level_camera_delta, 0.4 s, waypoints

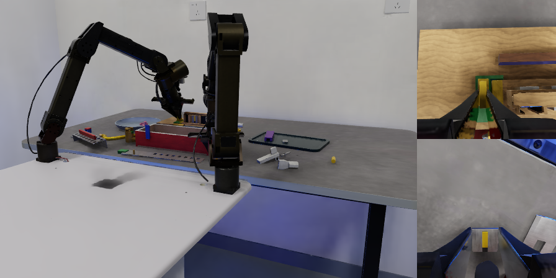R 21 359 1119, 1 100 0, -100 1 5, 27. L -120 286 1418, 21 87 45, 90 0 -43, 7. Camera 371, 0 26 97, 100 1 0

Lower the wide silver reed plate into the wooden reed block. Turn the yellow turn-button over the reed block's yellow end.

R499484500500500501473 L504500498500538499493
